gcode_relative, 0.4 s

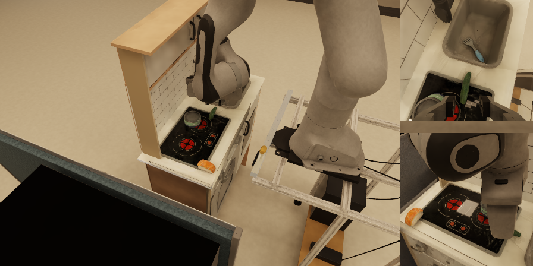R 375 -93 146, 5 -14 -99, -96 -29 0, 36. Camera 96 663 825, 28 -63 -73, -91 -41 0

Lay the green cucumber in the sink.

G91 G1 X1.3 Y9.5 Z-2.4 A-0.4 B-1.6 C-2.2 S35.0
